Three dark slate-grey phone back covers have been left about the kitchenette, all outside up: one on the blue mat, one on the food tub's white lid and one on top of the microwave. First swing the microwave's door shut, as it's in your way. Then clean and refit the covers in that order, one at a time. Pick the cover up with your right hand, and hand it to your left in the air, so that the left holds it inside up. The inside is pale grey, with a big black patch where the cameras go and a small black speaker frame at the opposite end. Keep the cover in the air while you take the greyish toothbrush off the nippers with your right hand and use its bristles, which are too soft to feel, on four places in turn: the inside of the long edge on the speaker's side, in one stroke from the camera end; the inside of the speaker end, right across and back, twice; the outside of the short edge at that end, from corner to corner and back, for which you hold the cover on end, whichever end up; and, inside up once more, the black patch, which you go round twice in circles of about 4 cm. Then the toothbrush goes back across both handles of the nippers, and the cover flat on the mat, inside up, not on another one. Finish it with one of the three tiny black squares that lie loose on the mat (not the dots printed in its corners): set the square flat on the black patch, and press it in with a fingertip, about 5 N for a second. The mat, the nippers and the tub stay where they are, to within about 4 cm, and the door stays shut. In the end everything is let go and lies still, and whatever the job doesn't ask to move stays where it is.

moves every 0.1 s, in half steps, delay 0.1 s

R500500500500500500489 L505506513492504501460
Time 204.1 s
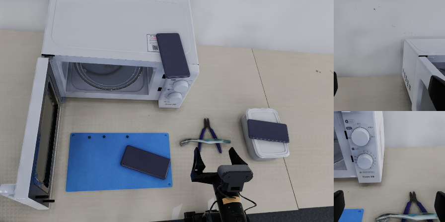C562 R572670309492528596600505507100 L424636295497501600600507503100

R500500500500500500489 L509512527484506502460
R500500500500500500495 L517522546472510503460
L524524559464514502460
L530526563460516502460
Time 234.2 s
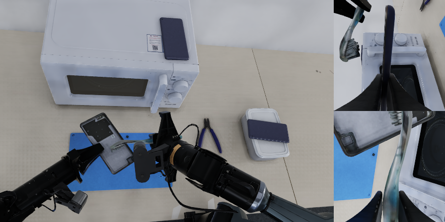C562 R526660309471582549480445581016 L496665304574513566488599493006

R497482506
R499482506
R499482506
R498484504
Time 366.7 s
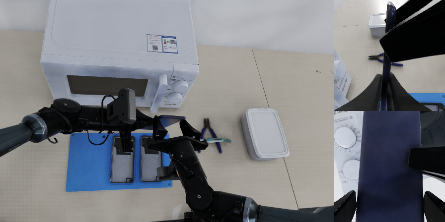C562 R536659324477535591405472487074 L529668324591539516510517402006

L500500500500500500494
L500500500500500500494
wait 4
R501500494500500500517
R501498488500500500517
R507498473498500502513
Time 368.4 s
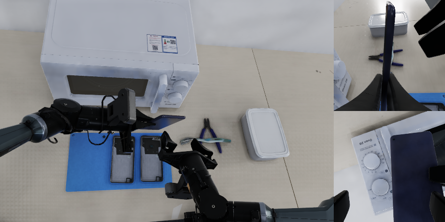C562 R546667314485551584406465504089 L529668324591539516510518402006

R555558496465532510500
R550554499467532511500
R548550499469532513500
R544550500468532515500
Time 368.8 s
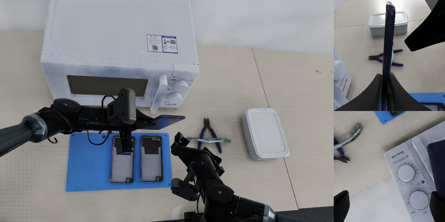C562 R556674314497564577411464527089 L529668324591539516510518402006

R538548502468532515500
R532546505468532517500
R527542509470532519500
R522536516472532519500 L498500496508498501494
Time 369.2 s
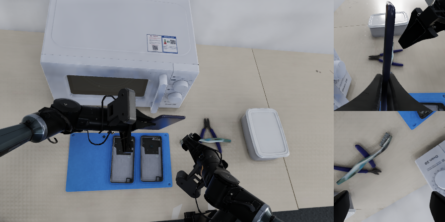C562 R566683314511578562423467555089 L529668324591539516510518402006

R518532520474532519500 L497500492518496502494
R517526526474532519500 L491504485530494505494
R519522532476532522500 L486500480538492506494
R520520536476532522500 L482498478543492508494
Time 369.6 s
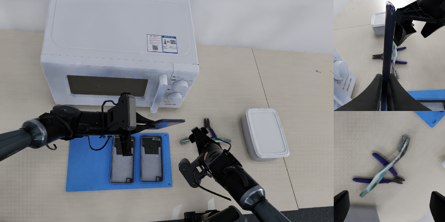C562 R572688317516588545438473574089 L529669323589539522511528405006

R522520540476534520500 L480498478545492509494
R524520541476534520500 L478496478545490511494
R528520539474534519500 L478496478547490513494
R533522535474534521500 L478496478547490513494
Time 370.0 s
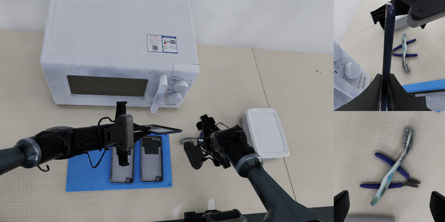C562 R577692323515595528456481588089 L526669319586537534512551415006

R531524533474534521500 L476496479547492515494
R531524533474534521500 L476494479545492515494
R531526531475534524500 L476492479545492515494
R526524525480530522500 L476488477545490513494
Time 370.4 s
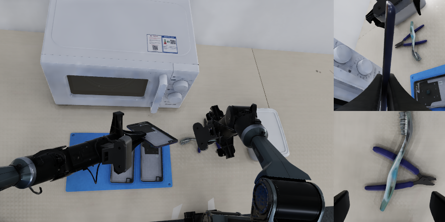C562 R584697328509599510475493597089 L523670315581535546508572431006

R518520520484524518500 L476486477547490513494
R507510513491514513500 L476484479547488513494
R499504508497508508500 L476484481547486515494
R496500504499504506500 L474482481547486515494
